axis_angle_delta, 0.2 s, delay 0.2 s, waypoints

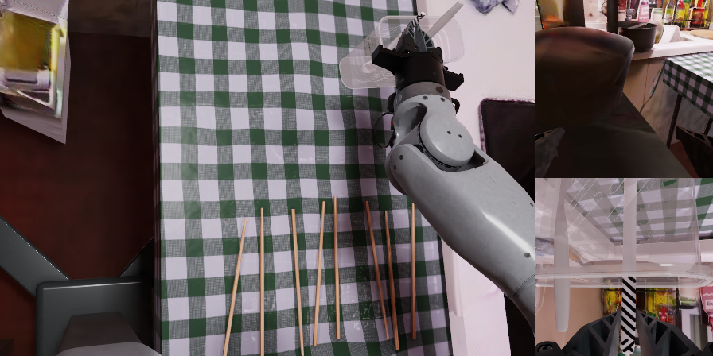R 481 -470 182, 89 -25 -37, 27 96 -1, 9. L 244 398 178, 88 -37 -30, -38 -92 3, 83. Camera 150 14 857, 14 -32 -94, -6 -95 31

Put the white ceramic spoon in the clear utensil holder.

right position: 0.0 0.1 -0.6; rotation: 0.39 0.77 0.51 0.5; gripper: 2.3
